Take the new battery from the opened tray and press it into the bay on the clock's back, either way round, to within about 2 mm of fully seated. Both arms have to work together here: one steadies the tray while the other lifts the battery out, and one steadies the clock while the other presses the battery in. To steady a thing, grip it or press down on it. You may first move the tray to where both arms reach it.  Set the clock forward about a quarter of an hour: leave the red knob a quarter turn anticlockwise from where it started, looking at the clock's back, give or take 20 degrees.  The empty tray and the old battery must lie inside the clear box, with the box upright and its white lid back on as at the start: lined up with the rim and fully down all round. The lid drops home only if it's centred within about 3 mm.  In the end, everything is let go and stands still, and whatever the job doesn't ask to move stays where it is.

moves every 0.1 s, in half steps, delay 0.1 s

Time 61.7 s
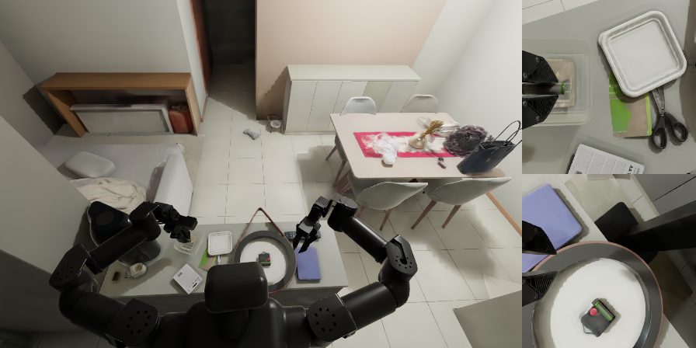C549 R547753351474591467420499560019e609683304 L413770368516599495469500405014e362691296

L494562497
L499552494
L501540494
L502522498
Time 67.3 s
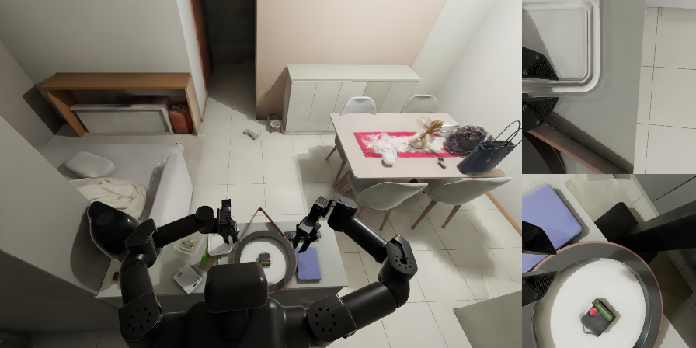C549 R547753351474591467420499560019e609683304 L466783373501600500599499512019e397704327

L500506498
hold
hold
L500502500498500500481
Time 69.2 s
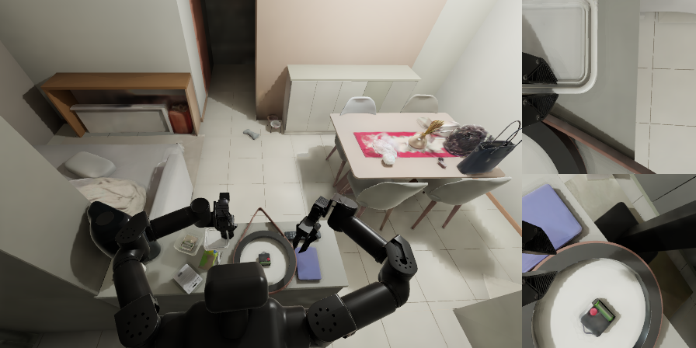C549 R547753351474591467420499560019e609683304 L461767371501600499600499503011e390692326

L390502471502528500490e430468455
L385504467500530500490e432464451
L382500472502528502490
L392498473502528502490
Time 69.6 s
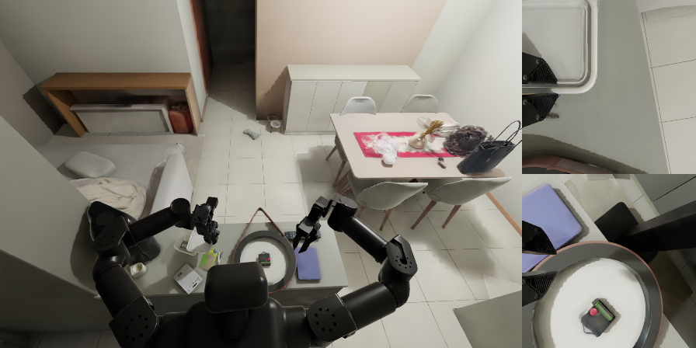C549 R547753351474591467420499560019e609683304 L439768364500600499598499481011e379688318

L420498478500522500490
L441498486500514500490
L470498497
L490498501
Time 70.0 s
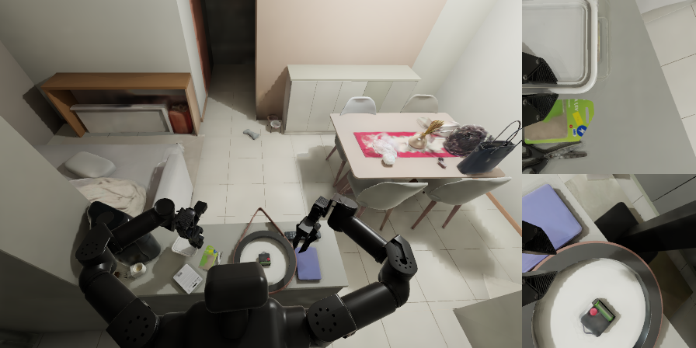C549 R547753351474591467420499560019e609683304 L428769360500600499595500469011e373687313

L500498502
hold
L500498502
L500498502
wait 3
L499500506
L501500510500498500490
L501500512
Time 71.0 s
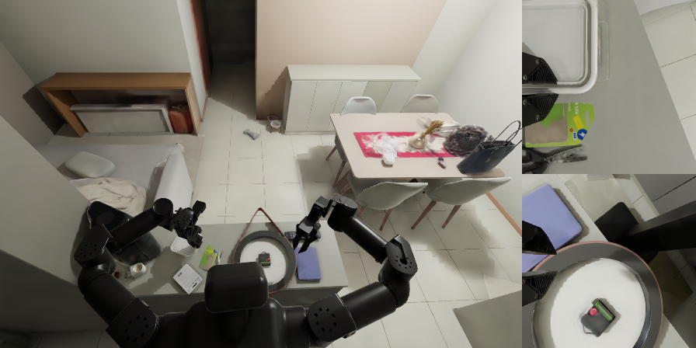C549 R547753351474591467420499560019e609683304 L427769361500600499595500470011e373687312

L501500508
L501502510
L503502512
L503504512e509490511
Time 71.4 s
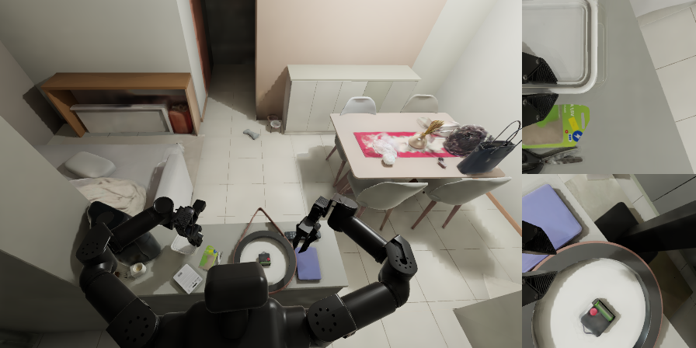C549 R547753351474591467420499560019e609683304 L427769363500600499595500470011e374687314

L501504508e507488509
L497502510
L499504512
L501506510
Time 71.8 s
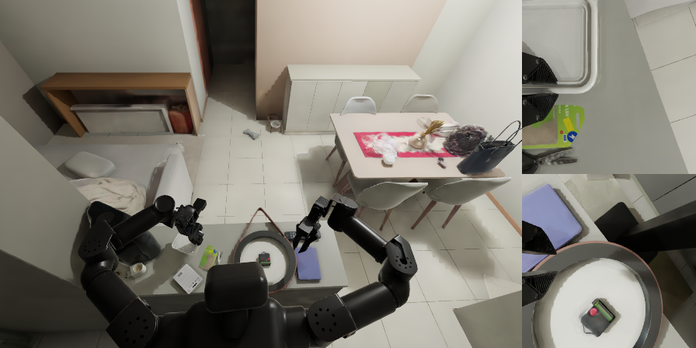C549 R547753351474591467420499560019e609683304 L427769365500600500595500470011e375686315

L501510506
L500512502
L500510502
L502510502
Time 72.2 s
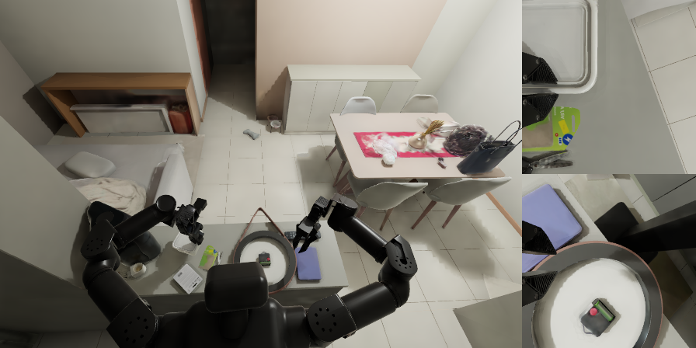C549 R547753351474591467420499560019e609683304 L427771366500600499595500470011e375686316

L502512500
L502508498
L502510498
L502512498
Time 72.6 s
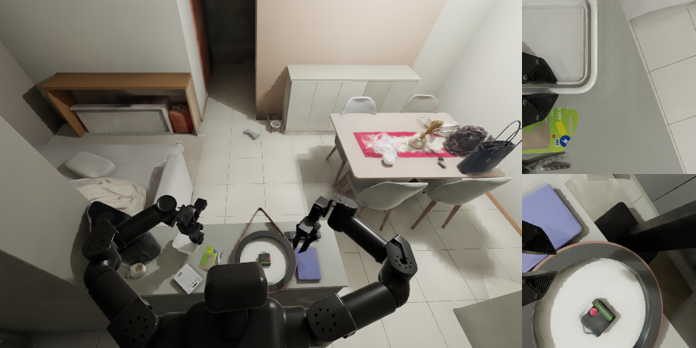C549 R547753351474591467420499560019e609683304 L427772366500600500595500470011e376687316

L502512496
L500500500
hold
hold
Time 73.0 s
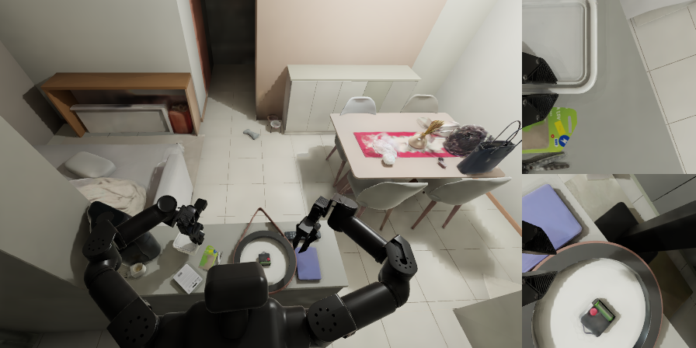C549 R547753351474591467420499560019e609683304 L427773366500600500595500470011e376687316

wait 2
L500504498
L500504496
L500504496
L499506494
L499506494
L501506494
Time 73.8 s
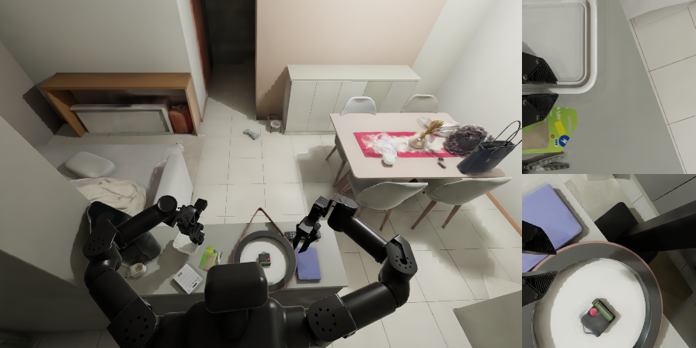C549 R547753351474591467420499560019e609683304 L427773366500600500595500470011e376687316

L500506496
L500506496
L500504496
L498504496
L498504496
L500504496
L500504496
L500504496
L500502496
L500498496
L503498494
L505498494
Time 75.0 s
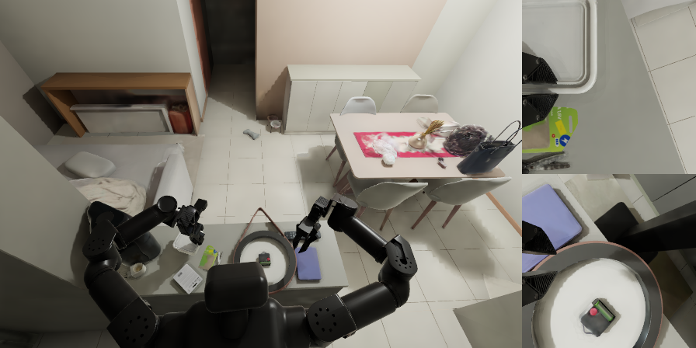C549 R547753351474591467420499560019e609683304 L427773366500600499595500470011e376687316

L502500496
L500504500
L500506500
L500506500
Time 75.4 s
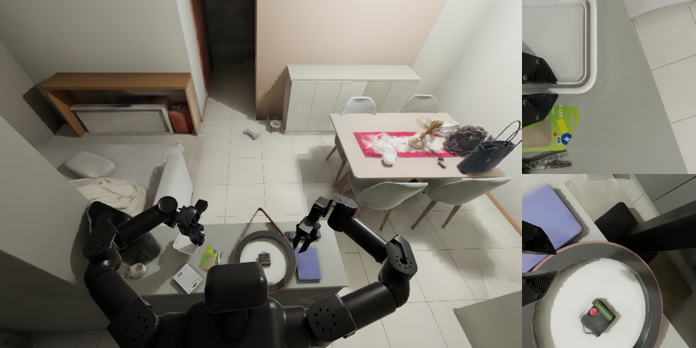C549 R547753351474591467420499560019e609683304 L428773365500600499595500470011e376687316

hold
hold
hold
hold
L500502500502500500514
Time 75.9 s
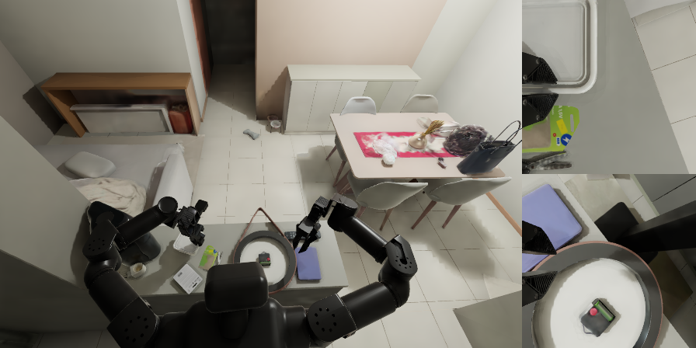C549 R547753351474591467420499560019e609683304 L428774365500600499595500470011e376687316

L500502500502500500510
L500500498500500500508
hold
hold
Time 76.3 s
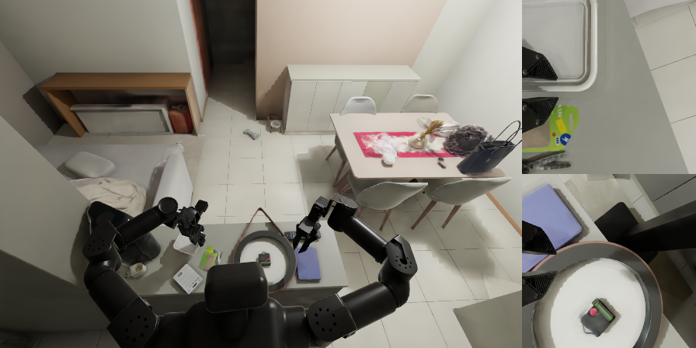C549 R547753351474591467420499560019e609683304 L428774365500600500595500470020e376687316

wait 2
L498486500
L498474500
L483478506
L467488511
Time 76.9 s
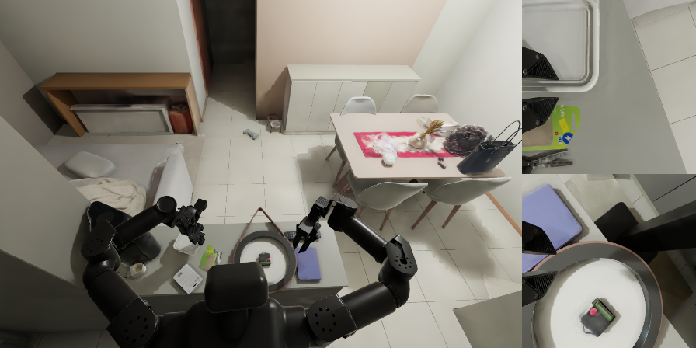C549 R547753351474591467420499560019e609683304 L427771365500600500595500470020e375686315

L452496517
L448496521
L462506514
L479514508
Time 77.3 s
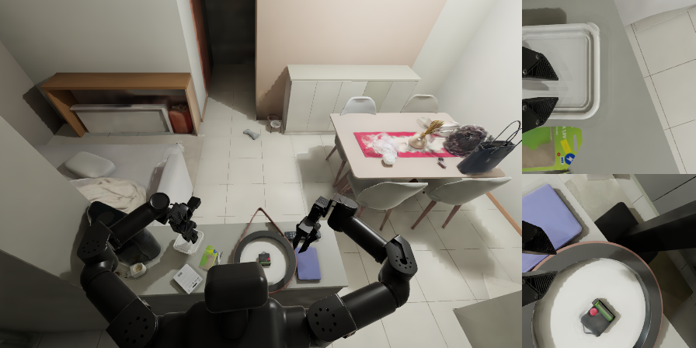C549 R547753351474591467420499560019e609683304 L417771369499600500595501470020e374686314

L494512501
L498504500
hold
hold
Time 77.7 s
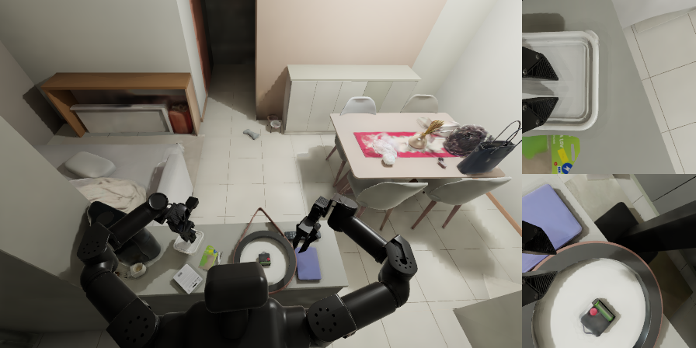C549 R547753351474591467420499560019e609683304 L416772369500600500595500470020e374687314

L502504500
L502508500
L502512500
L502512500
L502506500
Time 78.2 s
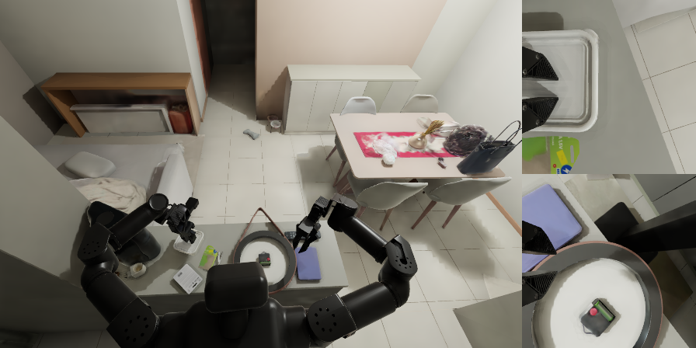C549 R547753351474591467420499560019e609683304 L416774369500600500595500470020e374687314

L502506500
L500500500
hold
hold
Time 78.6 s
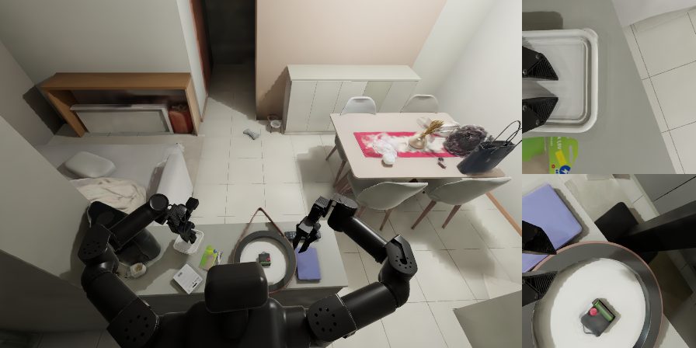C549 R547753351474591467420499560019e609683304 L416774369500600500595500470020e373687313

hold
L499478492
L497458486
L496456482512498499500
L497468474520498496500
L496484455533494491500
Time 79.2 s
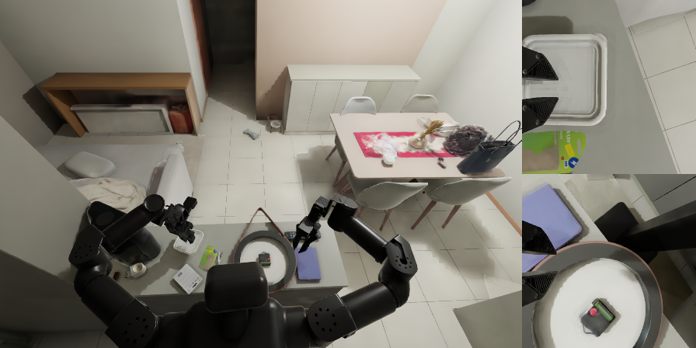C549 R547753351474591467420499560019e609683304 L416768366500600505596501471020e369685307

L497496445545492490500
L495504429547492489500
L497506423548492487500
L496506421547490489500
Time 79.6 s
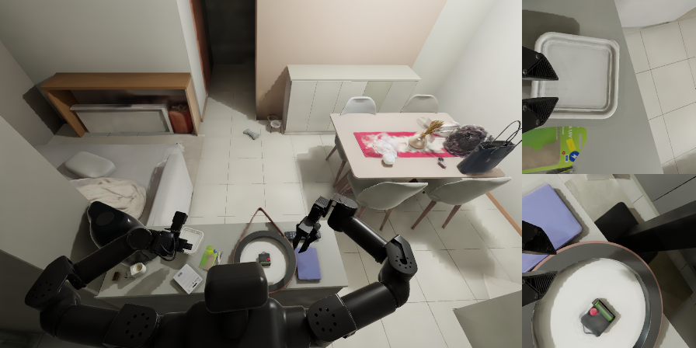C549 R547753351474591467420499560019e609683304 L416766357507590543597503478020e357684276

L498510415545490488500
L500514418539490488500
L500518420533490489500
L500518436521494490500e511468453
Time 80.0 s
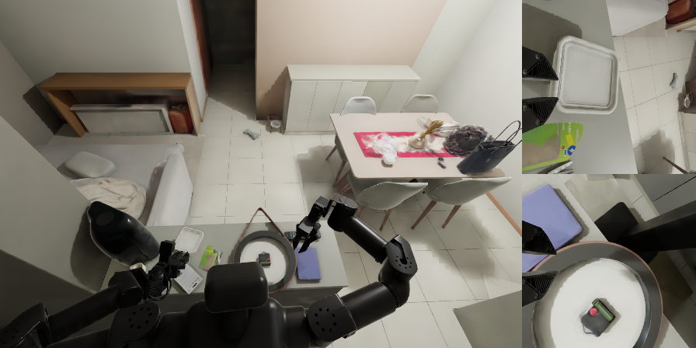C549 R547753351474591467420499560019e609683304 L415764347509568573599503485020e356679249

L501520448511496491500e506478484
L499516470
L498516482
hold
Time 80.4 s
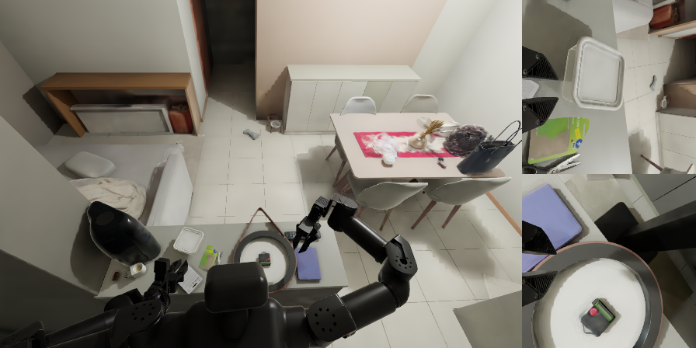C549 R547753351474591467420499560019e609683304 L416767340511564576599500486020e357675244

hold
hold
hold
hold
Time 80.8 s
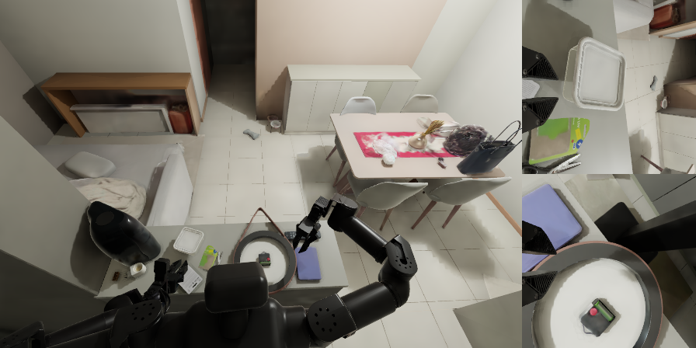C549 R547753351474591467420499560019e609683304 L415767340510564576599500486020e357675244

hold
hold
hold
hold
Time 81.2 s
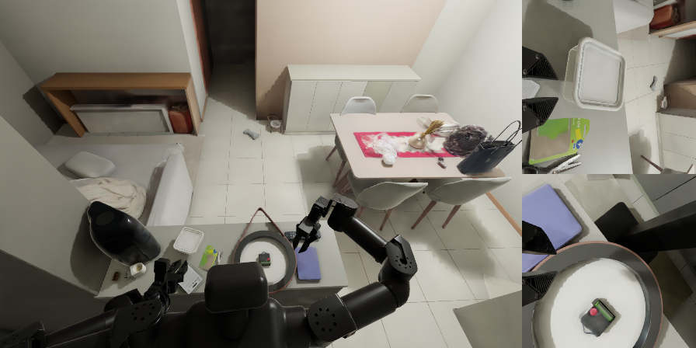C549 R547753351474591467420499560019e609683304 L415767340510564576599500486020e357675244

hold
hold
hold
hold
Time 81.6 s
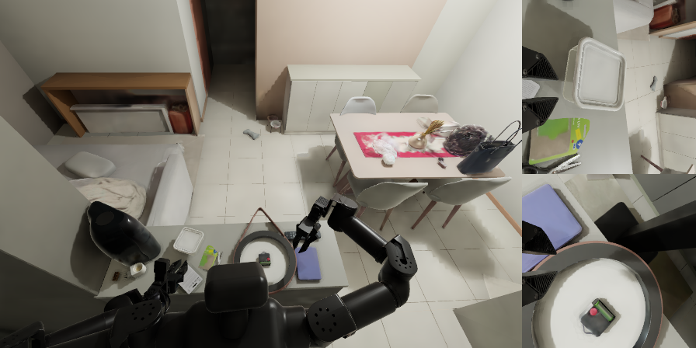C549 R547753351474591467420499560019e609683304 L415767340510564576599500486020e357675244

done
